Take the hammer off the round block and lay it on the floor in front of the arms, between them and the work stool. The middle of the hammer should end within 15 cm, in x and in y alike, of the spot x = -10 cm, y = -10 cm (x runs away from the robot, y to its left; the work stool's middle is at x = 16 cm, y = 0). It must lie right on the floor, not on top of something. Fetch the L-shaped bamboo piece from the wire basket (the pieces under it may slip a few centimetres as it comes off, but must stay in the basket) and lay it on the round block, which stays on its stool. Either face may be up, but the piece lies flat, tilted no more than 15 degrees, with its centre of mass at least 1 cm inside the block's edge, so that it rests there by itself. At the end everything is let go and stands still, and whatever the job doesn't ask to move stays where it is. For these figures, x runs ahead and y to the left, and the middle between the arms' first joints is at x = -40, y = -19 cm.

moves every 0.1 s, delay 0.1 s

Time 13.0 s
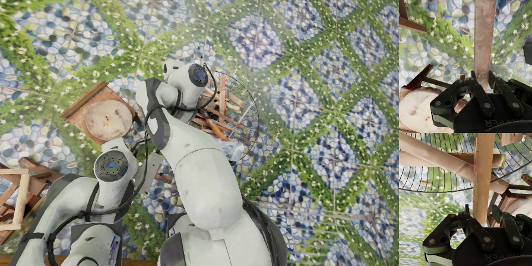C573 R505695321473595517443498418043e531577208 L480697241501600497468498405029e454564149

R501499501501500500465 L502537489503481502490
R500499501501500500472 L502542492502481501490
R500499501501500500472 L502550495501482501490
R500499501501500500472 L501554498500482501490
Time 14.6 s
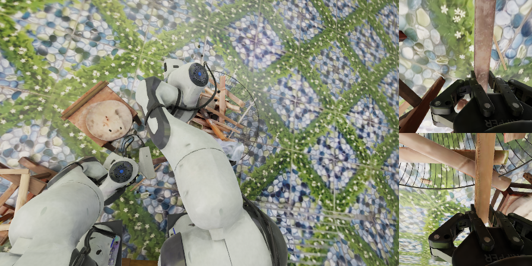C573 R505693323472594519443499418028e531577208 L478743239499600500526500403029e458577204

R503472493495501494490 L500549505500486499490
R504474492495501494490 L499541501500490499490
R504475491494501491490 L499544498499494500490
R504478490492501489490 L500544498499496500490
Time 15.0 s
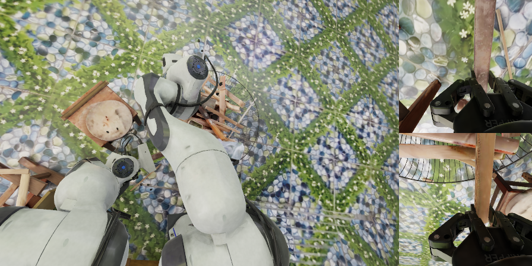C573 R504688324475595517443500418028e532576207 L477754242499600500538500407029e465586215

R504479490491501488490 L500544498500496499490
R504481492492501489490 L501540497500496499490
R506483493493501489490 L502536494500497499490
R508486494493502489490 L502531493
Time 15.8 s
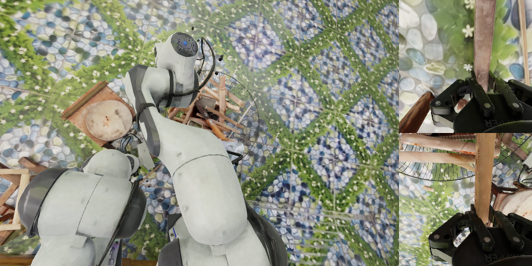C573 R504680321487599506443498418028e530576206 L477771243500600500541500409029e472603227

R509496499496502491490 L502512491
R509494499496502489490 L502509490e502508504
R510492499495502488490 L502506490e501506503
R509491499495502488490 L503504488
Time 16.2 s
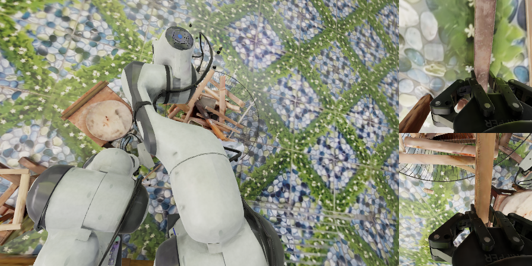C573 R504679321491600503443498418028e529577207 L476774244499600501542501409029e473606228

R508493500496502490490 L504503486
R509495500498502492490 L502503486
R510497500498502492490 L501503486
R511498499498502493490 L501503486
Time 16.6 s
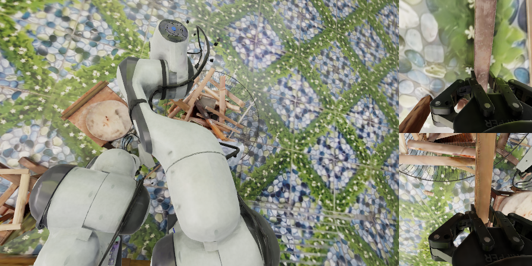C573 R503678321494600501444497417028e528578208 L477774245499600501542501409029e474606228

R510497498498502493490 L501502486
R510497498499502493490 L501502486
R510497498499502493490 L500502487
R510497498499502493490 L500502487
R510497498499502493490 L500502487
R509497498499502493490 L500502487
R509497498499502493490 L500502487
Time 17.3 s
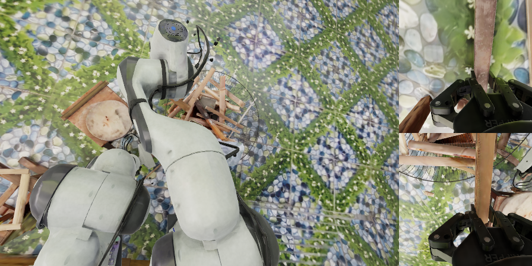C573 R504678322495600501443498418028e528578208 L477774244499600501542501409029e474606228

R507497498499502495490 L500502487
R506497498499502495490 L500502489
R507497499499501496490 L500502492
R507497499499501496490 L499502496
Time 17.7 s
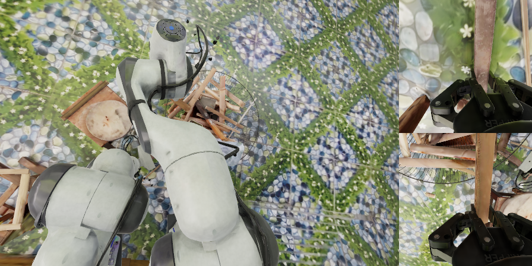C573 R504678321496600501443499418028e528578208 L477774242500600501542500409029e473607229

R506497498499501496490 L499502498
R506497498499501496490 L499502498
R506497498499501496490 L499502498
R506497498499501496490 L499502498
R506497498499501496490 L499502498
R505497499499501496490 L499502498
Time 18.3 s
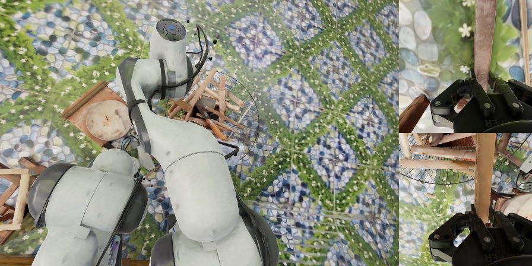C573 R505678321497600501443499418028e528578208 L477774242501600500542500409029e473607229

R503498499 L499502498
L499502498
L499502498
L499502498
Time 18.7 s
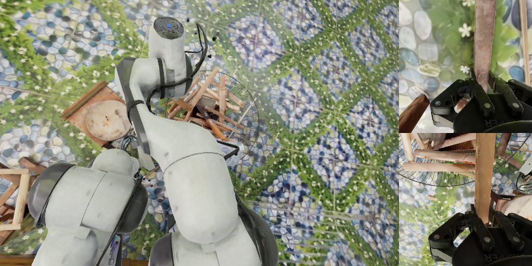C573 R506677321500600500442500418028e527578208 L477774242501600500542500409029e473607229

L499502498
L499502498
L499502498
L499502498
L499502498
L499502498
L499502498
R498500500500503500490 L499502498499500501540
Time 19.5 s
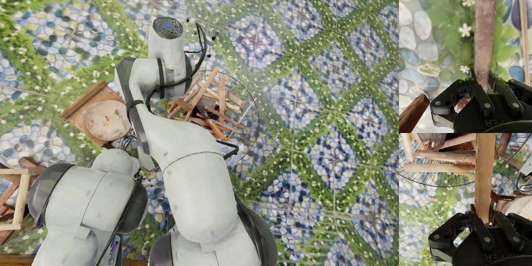C573 R506677321501600500442500419028e527578208 L477774242501600500542500409029e473607229

R496500500500507500490 L499502498499500501540
R493500500500512500490 L499502498499500501540
R491500500500515500490 L501500502500500500532
R490500500500517501490 L503486506501500500520
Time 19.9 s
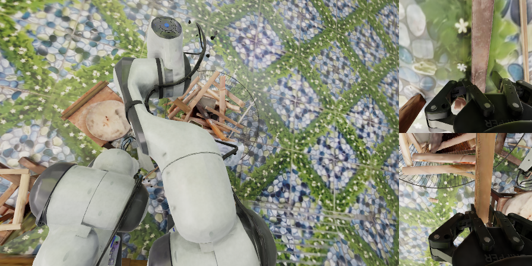C573 R505677321501600500436500424028e527578208 L476776239500600498542499409056e473607229

R489501500500518501490 L504474509502500500508
R489501500500519501490 L504452509
R489501500500519501490 L503431508
R488501500500520501490 L503410507502503500500
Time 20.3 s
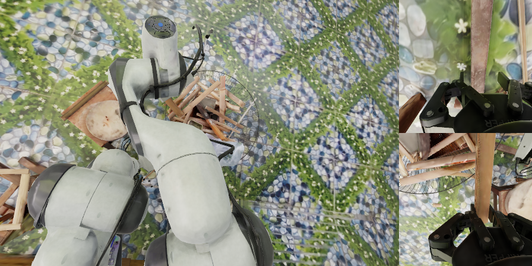C573 R502677321502600500422501437028e525579208 L477773240499600498542499409071e472604227

R488500500500520502490 L502395505502506499500
R485500499500524502490 L500387503502510499500
R482501499500527502490 L497385501502512499500
R477501499500530503490 L493387501503514500500e458423373
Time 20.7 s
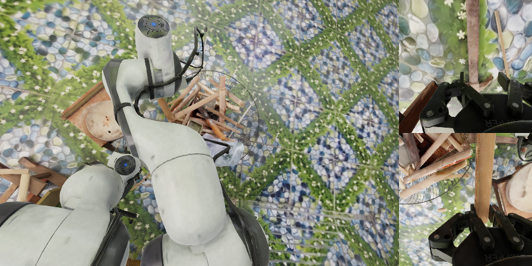C573 R499677321502600501410502456028e524579208 L479750241500600497537497407071e464583211

R473502499499532503490 L489390502504514500500e472440363
R461505499499531503490 L486394500505515501500
R450507499499529504490 L488395497505515500500
R433511499500522504490 L481398494505515500500
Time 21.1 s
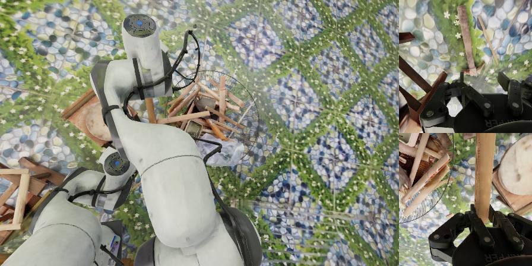C573 R492677320503600500401503486028e520581208 L477722241500600495523495403071e454566179

R421514498499516504490 L475401491505515499500
R413516498499512504490 L463408487506515499500
R410517499499510504490 L455415483506515498500
R412519501499509504490 L445424479506515499500e483537389
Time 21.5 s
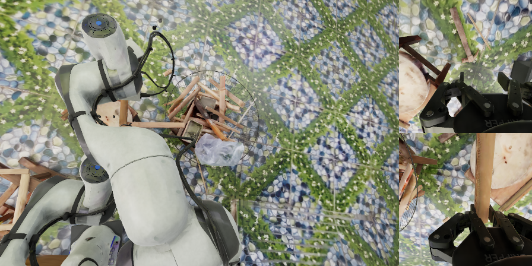C573 R470680318504600501400504503028e512586209 L469697238500600494507494400071e449565146

R415520502499508504490 L436431478506515500500e490543399
R435531503498507504490 L429436477507514501500
R453542505498505504490 L427438477507513501500
R474546505498503505490 L427439476507513501500
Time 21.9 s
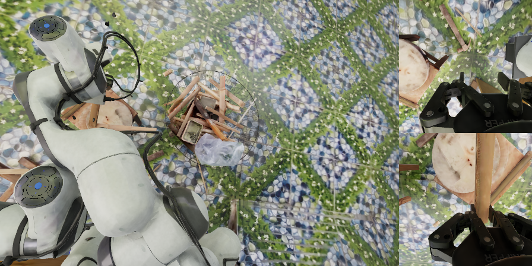C573 R447687317504600502401504511028e503596213 L453679230501600494491494401071e445574122

R487545506498502505490 L428438477506513502500
R492534506499502506490 L432439479506512502500
R493524505499502507490 L435441482505511503500
R492517504499502507490 L445450486505508503500
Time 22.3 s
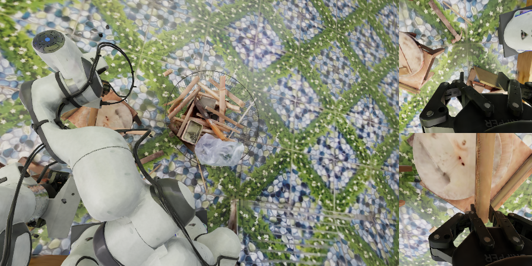C573 R445701318507600501401506512028e499603216 L434665222503600496476497403071e446583107

R492515503499502507490 L453458489504506503500
R492515503499501507490 L467469494503503503500
R492517503499501507490 L477477497503501504500
R492514503499501507490 L483483499503499504500
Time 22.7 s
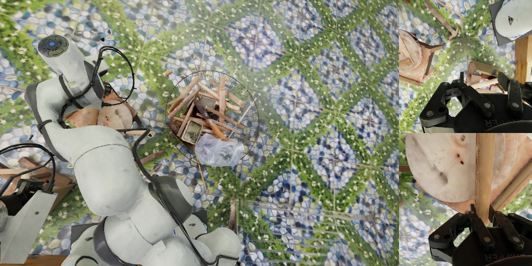C573 R444705318506600500401506512028e498605217 L424657219503600498469499405071e447587104

R493509503499502507490 L485485500503498504500
R493504503499502507537 L485485499502498504500
R493501502499501507537 L485485499502498504500
R492500502499501507537 L485485500503498504500
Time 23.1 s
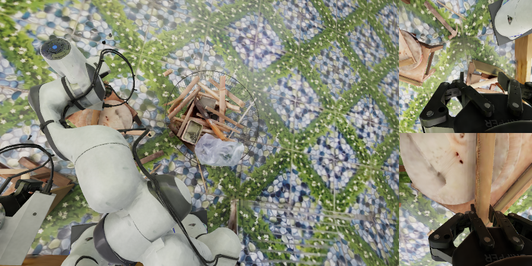C573 R445708318507600500401506512032e498607218 L424657219504600498468499405071e447587104

R492500502499501507528 L485485500503498504500
R492500502499501507516 L485485500503498504500
R493500502499501507500 L485485500503498504500
R493500502499501507500 L485485500503498504500
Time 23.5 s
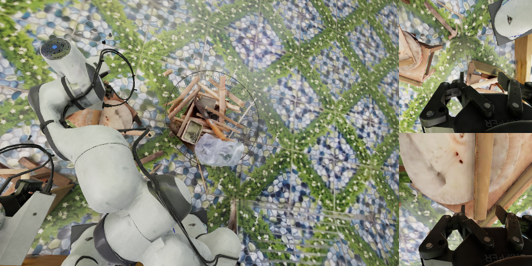C573 R444708318506600500401506512064e498607218 L424657219504600497468499405071e447587104

R495500502499501506500 L485485500503498504500
R496500501500500505500 L488486500503498503500
R495500501500500505500 L492490499502498502500
R495500500500500505500 L497495499
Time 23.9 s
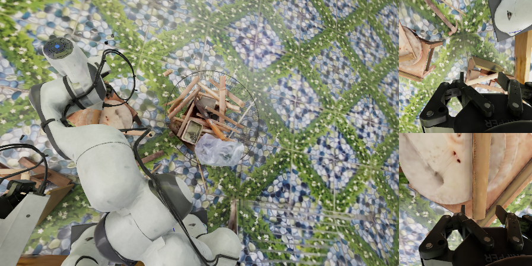C573 R444708318504600500401504513064e498607218 L421654219501600499469499405071e447587103

R496500500499500505500
R497500499499500504500
R497500499499500504500 L501502500
R497500499499500504500 L501503500
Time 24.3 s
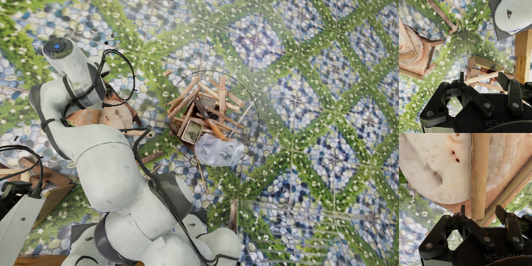C573 R443708319504600501401504513064e498607218 L420652219500600500469500405071e447588102

R497494499499500504500 L501503500
R497487499499500504500 L501503500
R498471500499500504500 L501503500
R498457498499500504500 L501503500
R501442494498500503500 L501503500
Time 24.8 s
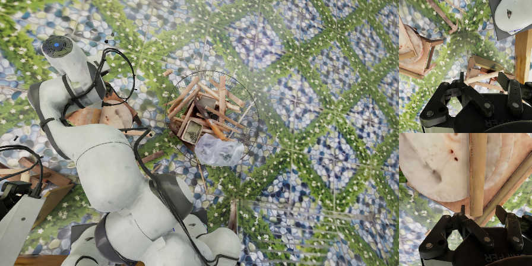C573 R442705320502600501401502513064e499606218 L420652219500600500469500405071e447588102

R504432490498500502500 L501503500
R508429484 L501503500
R513429480 L502502500
R518435475 L501502500
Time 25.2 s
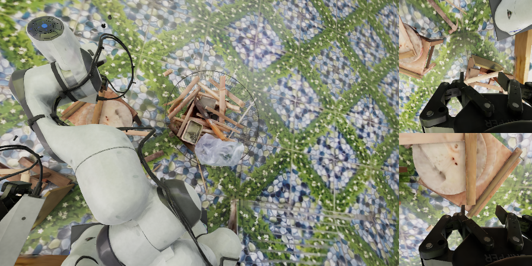C573 R441687318499600501401499513064e502599215 L420653219500600500470500405071e447588102

R521441472
R521454471
R520464472
R517480477499500497500
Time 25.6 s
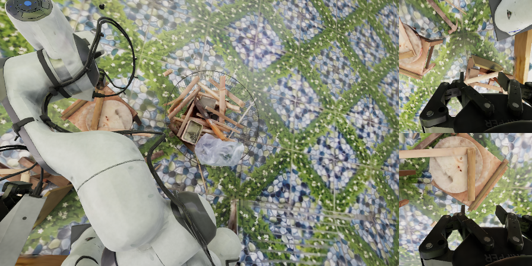C573 R444669314498600500401498513064e506591211 L420653218500600500470500405071e447588102

R514492483499500497500
R513499488499500497500
R511502491500500497500
R511501492500500497500
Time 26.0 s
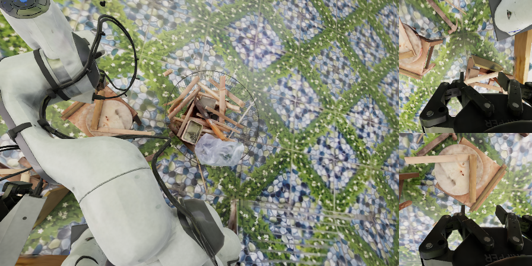C573 R445665311497600499401498513064e508587208 L420653218500600500470500405071e447588102

R510500493
R509499493
R509498493
R509498493
R509498493
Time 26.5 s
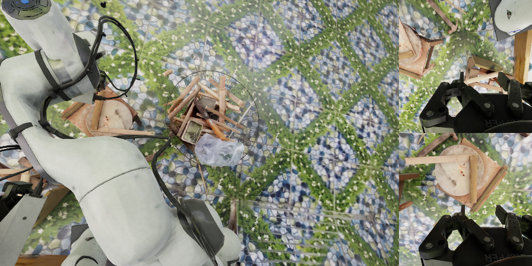C573 R445666311498600499401498513064e508587208 L420653218500600500470500405071e447588102

R508498493
R506498494
R503498497
R502499499
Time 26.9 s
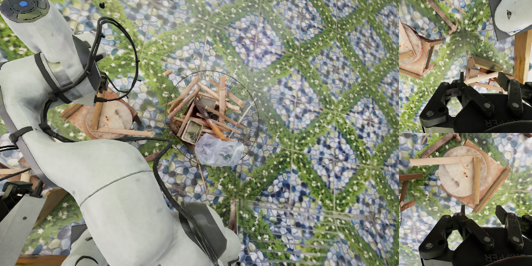C573 R447666309500600499401500512064e509586207 L420653218500600500470500405071e447588102

hold
hold
hold
hold
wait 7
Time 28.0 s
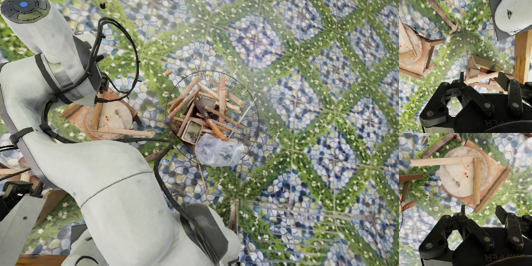C573 R448665309500600499401500513064e509585206 L420653219500600500470500405071e447588102

hold
hold
hold
hold
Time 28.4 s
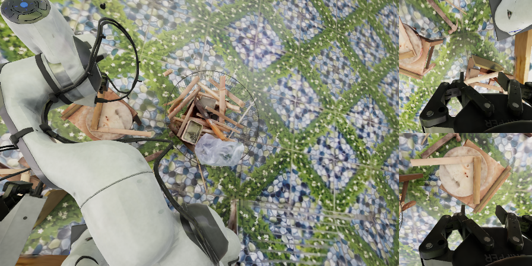C573 R448665309500600500401500513064e509585206 L420653219500600500470500405071e447588102

done
